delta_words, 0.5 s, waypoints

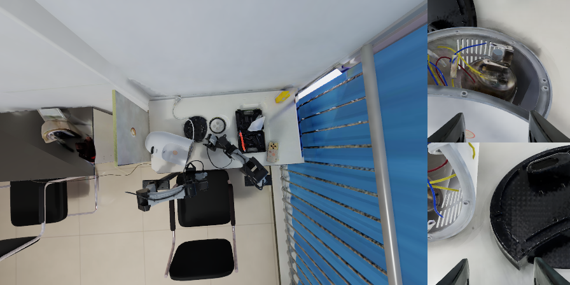R -70 1139 64, -90 41 18, 31 29 90, 44. L -168 1044 -110, -16 76 62, -8 62 -78, 44. Camera 1207, -1 100 5, 100 1 0

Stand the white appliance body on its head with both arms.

R left 24 up 1 near 14 cw 4 tipleft 10 open 1 L right 1 down 88 near 4 tipnear 2 cw 1 tipleft 15 open 1
